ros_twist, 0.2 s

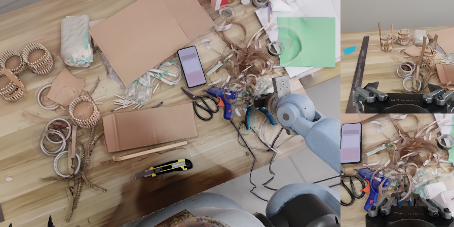R 336 -453 99, 44 -11 -89, -28 -96 -2, 26. L 297 326 261, 77 -23 -59, -28 -96 1, 103. Camera 106 4 1322, 25 -13 -96, -47 -88 0

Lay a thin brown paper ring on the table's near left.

right_twist: {linear: {x: 0.004, y: -0.015, z: -0.021}, angular: {x: -0.02, y: 0.06, z: -0.03}}
right_gripper: {position: 0.025}
left_twist: {linear: {x: 0.000, y: 0.000, z: 0.000}, angular: {x: 0.00, y: 0.00, z: 0.00}}
left_gripper: {position: 0.103}
